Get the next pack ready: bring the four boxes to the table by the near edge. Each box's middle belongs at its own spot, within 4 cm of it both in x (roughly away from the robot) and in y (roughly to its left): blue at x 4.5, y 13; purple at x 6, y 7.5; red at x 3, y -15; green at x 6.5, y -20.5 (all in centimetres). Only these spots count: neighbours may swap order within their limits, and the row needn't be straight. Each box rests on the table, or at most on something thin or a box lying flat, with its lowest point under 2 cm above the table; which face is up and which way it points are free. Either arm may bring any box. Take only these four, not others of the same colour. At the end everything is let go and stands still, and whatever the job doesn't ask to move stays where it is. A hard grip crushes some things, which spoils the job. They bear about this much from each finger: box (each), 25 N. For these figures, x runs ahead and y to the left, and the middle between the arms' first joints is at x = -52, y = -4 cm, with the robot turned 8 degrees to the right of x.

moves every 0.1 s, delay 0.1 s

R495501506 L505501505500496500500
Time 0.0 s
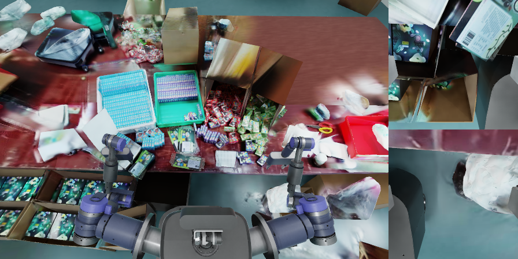C558 R620823383500600496600500504090e628806328 L382818388501600501600499501089e378805333

R494501513502500500500 L509504509500491500500
R482503527505498500500 L519507522500482500500
R473505538506497500500 L529509532501475501500
R466506546507497500493 L537509540501470501500
R463507551508497500493 L541511544501466500500
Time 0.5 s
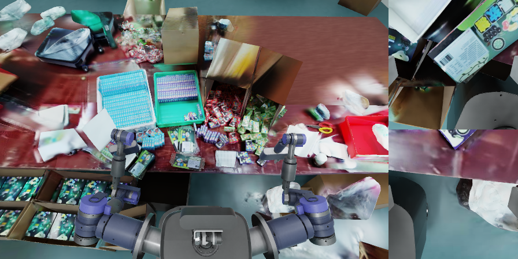C558 R607826398499600502600501509085e621804333 L393821402499600502592500540089e391802339

R461508552508496501494 L541512545501465500500
R461508551507496501495 L541512545501465501500
R461507552507496500495 L541512545501466501500
R462507552507496500500 L542511545501466500500
R462507552507496501491 L542512545500465501500
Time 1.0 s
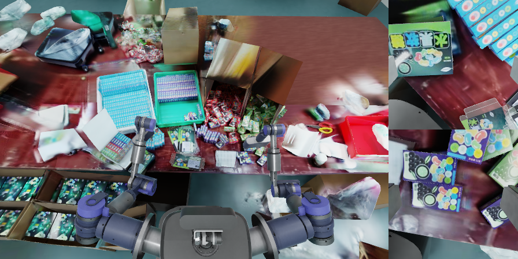C558 R584831425496599515598501518077e607800343 L416827428496600504546499589089e412791351

R462507552508496501492 L542511546501465501500e522465529
R466506548507496501500 L538509541501470500500e514466527
R469506543506497500500 L533510535500473500500
R480503530505498500500 L523504526501481501500
R489501520503499500500 L514503515500490500500
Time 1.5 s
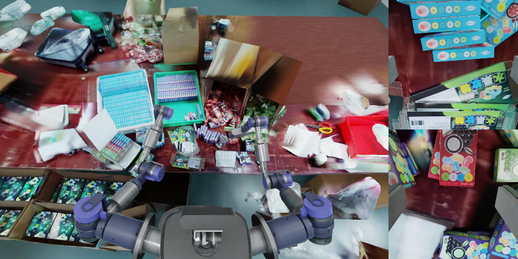C558 R564835447493597525597501526069e597793351 L435831449493600503493497600089e423775363

R498500511 L506502506500495500500
R504498505 L500502500
R505498503 L499503498
R505498502 L499503498
R505498503 L499503498
R504499503 L499503498
R503499501 L500502499
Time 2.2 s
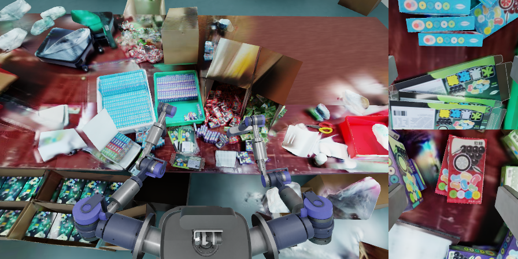C558 R563836449493596525597500526069e595791353 L437832451493600503488497599089e424770366

R502499501
hold
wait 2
R502505502 L500505499
R503511505 L500511499
R506522510500501500500 L500522499
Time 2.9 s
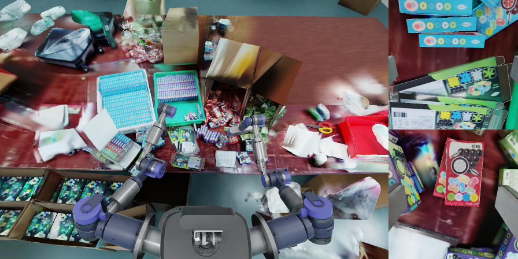C558 R564837451493596526597500525069e595791353 L437834451493600502488497599089e424771365

R508529513500502501500 L501529499
R506523510 L500523499
R502516506 L500515499
R501508503 L500508499e494504499
L500502500e494503500
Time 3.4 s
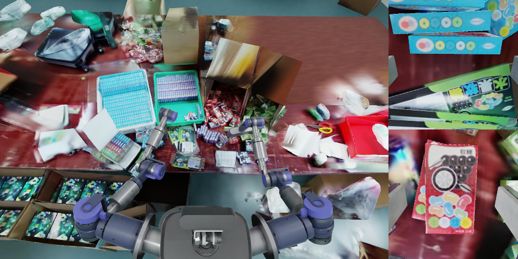C558 R567848455493596526597501523069e596791353 L438844450493600502488497599089e423773364

hold
hold
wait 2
R498504503 L499503502500501499500
R496508506 L498507503
R498510505 L498511502
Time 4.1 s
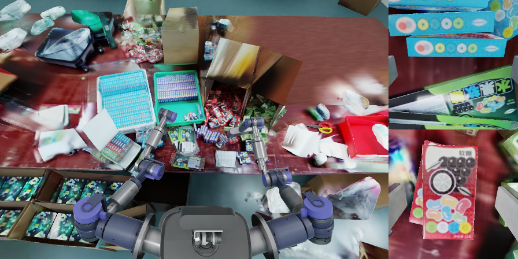C558 R567849456493596526597501523069e596791353 L437846451494600502489497599089e422774365

R499511504 L499514501
R499507502500500500487 L499512500
R499502501500500499487 L499510500
R500500500500500499484 L500505500500500500490
R500500500500500500486 L500501499500500500490
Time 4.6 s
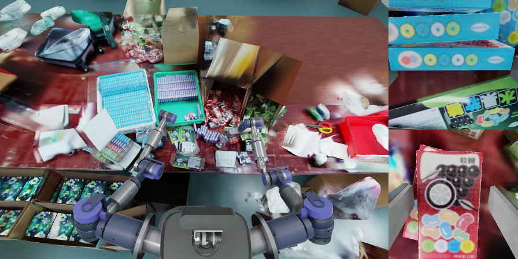C558 R566852458494596526597500523048e596790354 L436851451494600502489497599083e421774365

R500501500500501500495
L500501499
R498493498 L503496497e496502500
R496486497 L507491494500500500507e498503498
R493474494500500500507 L513484487
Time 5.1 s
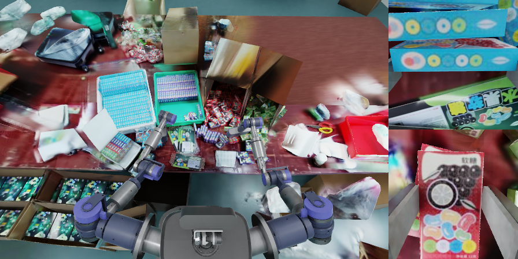C558 R566850457494596526597500523047e595790354 L438850450494600502489497599083e421775364

R490464491 L520476482
R491471493 L517481486
R494481496 L511488491
R498491498 L505494495
Le496500502
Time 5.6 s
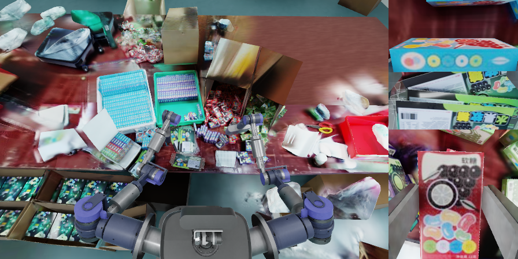C558 R562837454494596526597500523047e593789355 L445841444494600502489497599083e424778361

Le495499502
hold
hold
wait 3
R493500497 L499501494
R488500493 L498502489
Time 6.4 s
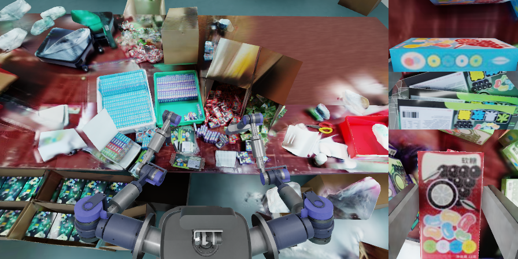C558 R561837454494596526597500523047e591789354 L445841443495600502489497599083e423780358

R474500485500501500500 L495504475499499500500
R463501479 L493505463
R453501474500502500500 L492507453499499500500e487535467
R446500471 L491509445498498500500e484535463
R444500469500501500500 L494518461
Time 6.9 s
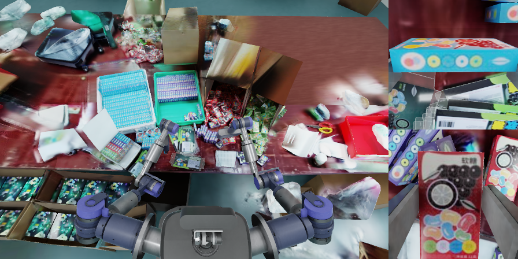C558 R541837442495596527598500519047e581791348 L441843423495600501486499599083e420792347

R445500470500502501500 L496526479
R445501470500502501500 L498522490
R446501470500502500500 L499515497e488504499
R460517477 L500507500500500500514e486501504
R474532485e498504493 L500502501500500500507
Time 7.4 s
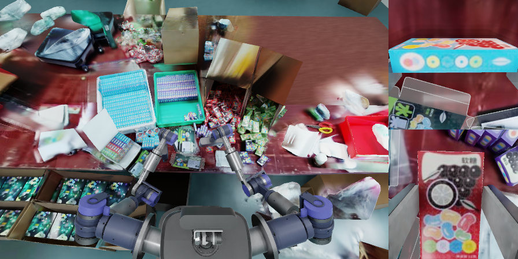C558 R513839427495596528599501516047e568791340 L440852417494600500486499599087e415799340

R488538493e508506498
R498538499
R501527500 Le491499504
R501517499 Le489499505
R501508500500501500514
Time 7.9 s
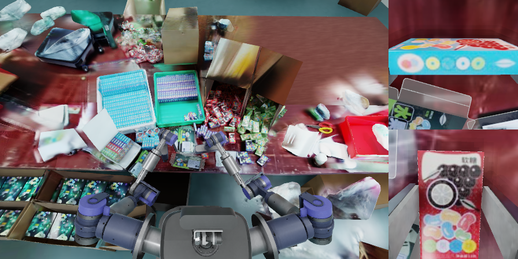C558 R510855425495596527599500516047e569793338 L440852417494600500486500599090e412799341

R500503500500501500512e507500506
Re506499507
hold
hold
hold
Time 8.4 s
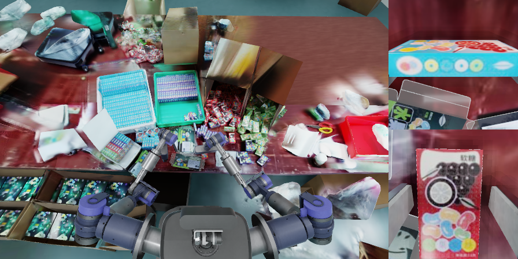C558 R510857425496596527599500515059e570794339 L440852417494600500486500599090e412799341

hold
hold
R500493500 L499493500
R500486500 L499485499
R502471502500499500500 L506470506502505500500
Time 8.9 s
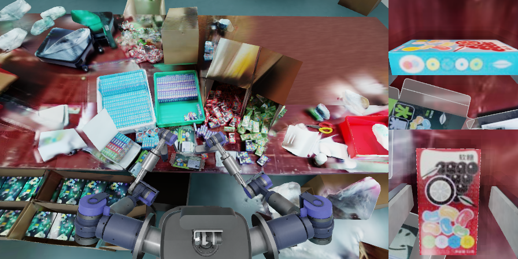C558 R511854425496596527599500515059e572793340 L440850417494600500486500599090e411798343

R504459503500497500500 L511459513504510501500
R518461518504486499500 L525472528510521502489e497487517
R531468531506475498500e539500524 L537489541515531502489e493490514
R541483538507470498495e550502524 L538495544516533502488
R547495543508467498495 L540496545517533502490
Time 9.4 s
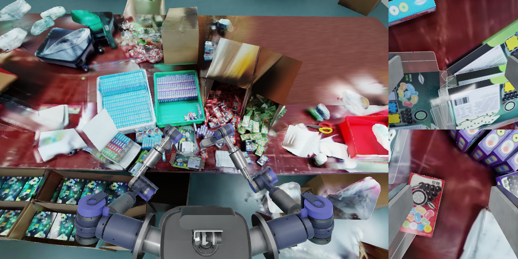C558 R522836436488594532588495548056e583792348 L454838433496597522529480593074e411793349

R547499543508467498490 L540496545517533502488
R548499542508467498491 L540496544516533502490
R547499542508468499500 L540496543516533502488
R547498542508468499500 L540496544517533502490
R541499537507471498500 L536497539515529502487
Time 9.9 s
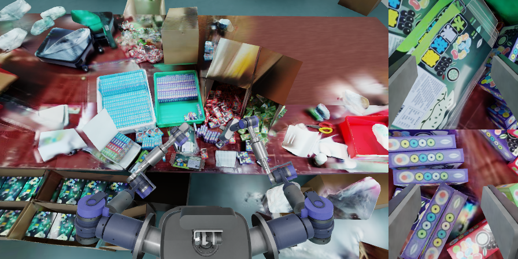C558 R546837458469590531539482590046e605788358 L477836457516586549579459546055e409789354

R537499533506475498500 L533496536513526501490
R526499523503483499500 L523496525509518500500
R515497514502491500500 L513497516505510500500
R507499506501496500500 L506499507502505501500
L501499502
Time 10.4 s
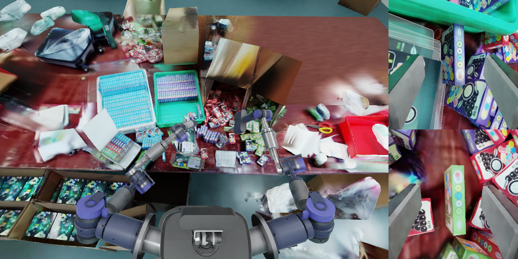C558 R557836469462589527511475596046e613780365 L487835469530579554589456515046e408784358

hold
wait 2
R498506502 L501505502501501500500
R496512504 L502510505501502500500
R494518506 L505516509500502500500
R490522507 L506522512500502500500
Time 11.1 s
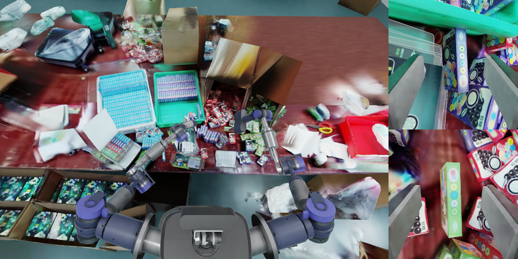C558 R557841471462588527512475596046e611779366 L487839471531579554589456513046e410783359

R490523507 L508520513
R490521507 L508518513
R491517505 L509516512
R492513504 L508516512
R496507499499499500484 L507513510
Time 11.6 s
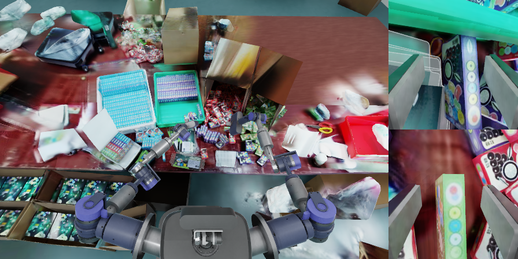C558 R552851474462589527512475596046e606776368 L491850478531578554589456512046e419777362

R498502494498498500484 L506509508
R499502495498499500479 L499506504500499501484
R499501497499500500482 L493504500499499503484
R499500499500500500494 L493504499499499503478
R500502499 L496502499499499501482
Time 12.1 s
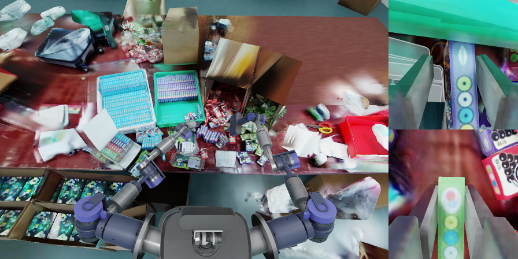C558 R552852473462589525510477597017e604776369 L490854480529579553590459513020e425772363

R498496499 L498501500500500500494
R496491498e495502498
R493481496e495503496 L495496495
R490473494 L492490490
R489471493 L486482482e457522496
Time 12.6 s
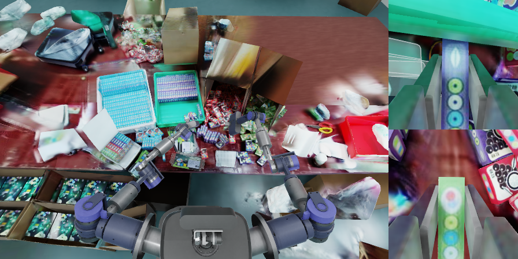C558 R549844471462589525511477597017e603777368 L489851478529579553590458513017e419775362

R489470493 L480477475e451523494
R492479495 L481481481
R495487498 L486489487
R498494499 L494496493
L498500499
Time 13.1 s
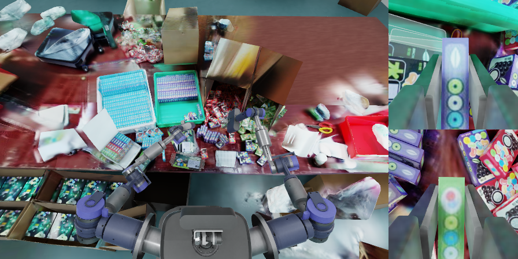C558 R545835469461589525510478597017e603778367 L483842469529579554590459512017e404784360

hold
hold
R497499496499504501500 L495501493499500502500
R494499492498509502500 L490501486499500504500
R488497483497519503500 L478502472499500508500
R484497476496528503500 L468504460498500511500
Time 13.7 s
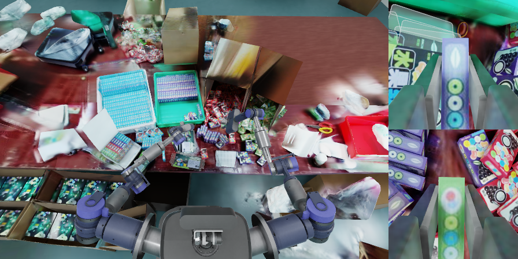C558 R543833466464589529528481594017e601782363 L478842463524582553593465513017e400787357

R479495470496533504500 L461506451497500514500
R477495466495537505500 L458505447498500515500
R476495466495538504500 L458504445498500515500
R476494467495538504500 L458505446497500515500
R477499467495537504500 L468512458498500511500e487515478
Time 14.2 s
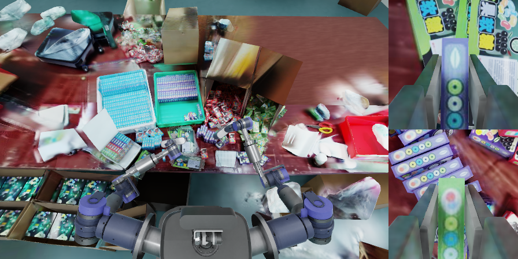C558 R531830448482590540585494553017e590793350 L456845435500587549599492514017e388795348

R477503468496535504500e457504475 L477520470499500508500e491514478
R482521477497524503500e471506477 L489520484499500504500
R488537485498514502500 L498518495
R496542493499507501500 L499510499500500500517
R499541497 L500502500500500500517
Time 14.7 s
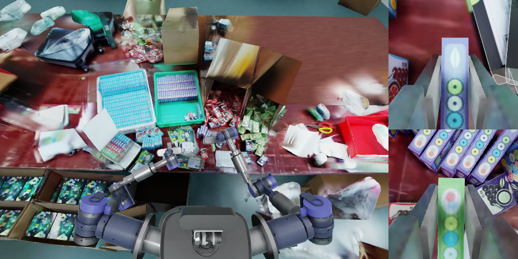C558 R523842438493591541599500515017e577796340 L450853427494588547599499514028e384799341

R500529498
R500518499
R500509500500500500516
R501503500500500500516e505500504
Re505500504
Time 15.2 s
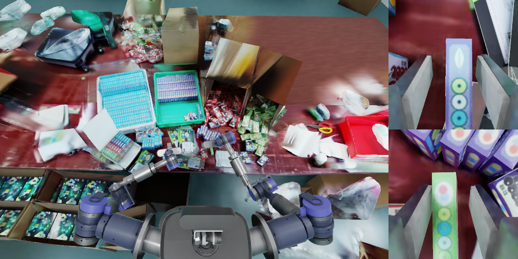C558 R523852437493591541599500515033e578798337 L450853427494588547599499514034e384799341

hold
hold
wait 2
R500492500 L500492500
R500485500 L500484500
R502468499500500500509 L498468498500500500508
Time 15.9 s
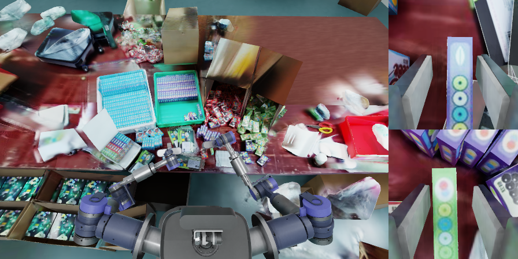C558 R523849437494591540599500515033e579798338 L450851426494588547599500514034e384799342

R505453497500500500509 L495453496500500500508
R510457495500500500525 L491458492500500500525
R514468492500500500523 L487468488500500500523
R514476492500500500525 L487476488500500500525
R513481492500500500519 L487482489500500500519
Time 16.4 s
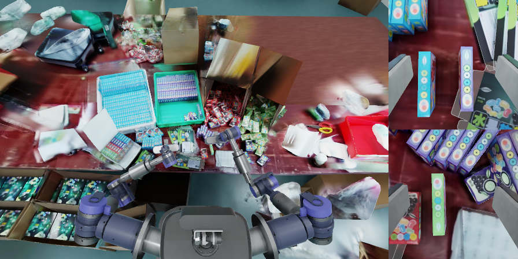C558 R528829434494591540599500515079e580796341 L445831422493588547599500514079e382797345

R509488495500500500510 L492488492500501500511
R505493497500500500506 L495493496500500500506e500503495
R503497498 L498497498e502503496
hold
hold
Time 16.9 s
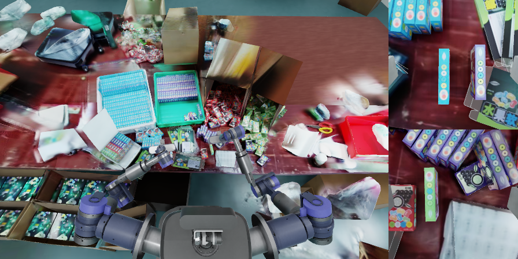C558 R531826433494591540599500515089e581797341 L441827420493588547599500515089e380797344

hold
hold
hold
hold
hold
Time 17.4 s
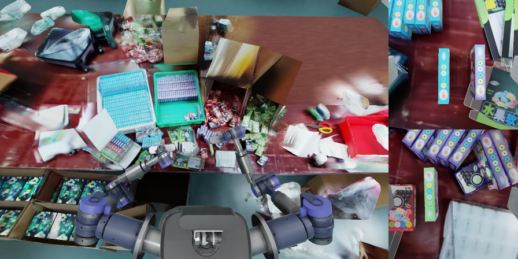C558 R531826433494591540599500515089e581797341 L441827420493588547599500515089e380797344

hold
hold
hold
hold
hold
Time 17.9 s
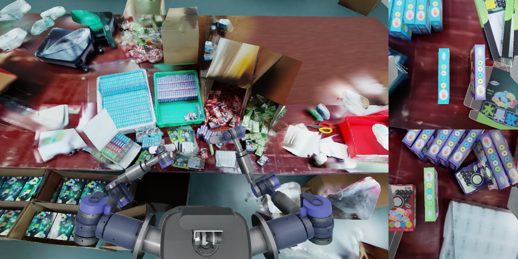C558 R531826433494591540599500515089e581797341 L441827420493588547599500515089e380797344

hold
hold
hold
hold
hold
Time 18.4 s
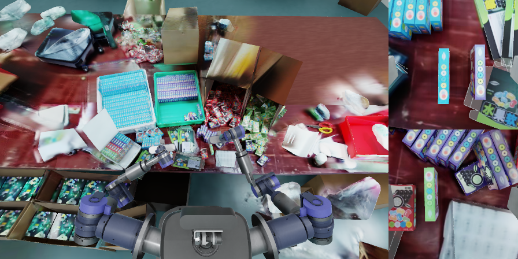C558 R531826433494591540599500515089e581797341 L441827420493588547599500515089e380797344

done
